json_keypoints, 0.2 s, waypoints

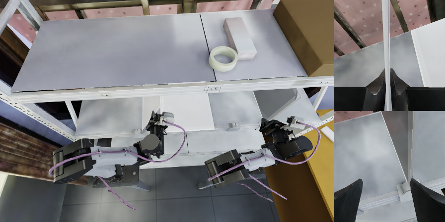R 190 -457 133, 97 -21 -12, -23 -96 -13, 68. L 232 104 207, 100 -2 5, 0 -91 -41, 5. Camera -120 50 884, 47 -1 -88, -5 -100 -2
{"right": {"points": [73.7, -431.8, 147.7, 200.0, -415.1, 138.8, 180.0, -499.6, 127.3]}, "left": {"points": [112.6, 106.9, 201.8, 232.4, 92.9, 202.0, 232.4, 115.7, 212.4]}}

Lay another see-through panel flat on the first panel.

{"right": {"points": [54.7, -449.2, 160.1, 179.4, -421.9, 162.1, 168.0, -507.4, 152.1]}, "left": {"points": [106.0, 35.7, 193.5, 225.9, 24.8, 191.6, 225.8, 39.4, 205.4]}}
